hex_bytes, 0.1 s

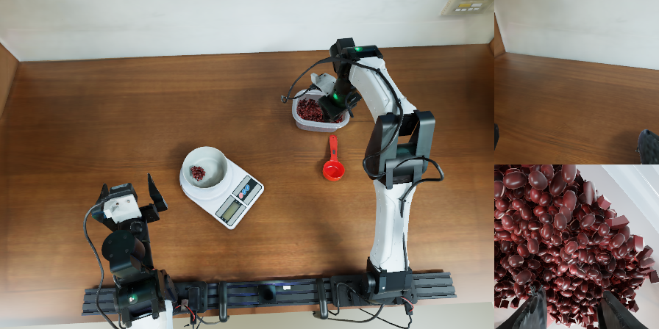R 243 811 499, -1 100 3, 81 -1 58, 28. L -267 679 240, -29 11 95, 96 0 29, 95. Camera 864, 0 92 39, 100 0 0

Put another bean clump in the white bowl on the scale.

8008008048017FE82FB5D800800800800800800000
